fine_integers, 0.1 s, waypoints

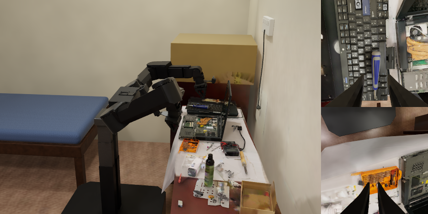R 377 -74 110, 2 22 -98, 20 95 22, 12. L 523 441 130, 28 -1 -96, -15 -99 -4, 38. Base. Camera 505 -1643 807, -12 93 -34, 99 13 0
37711,-7375,10983,3240,31056,3425,1234,52321,44107,13050,-30860,2464,-4476,3755,0,0,0

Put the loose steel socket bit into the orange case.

done
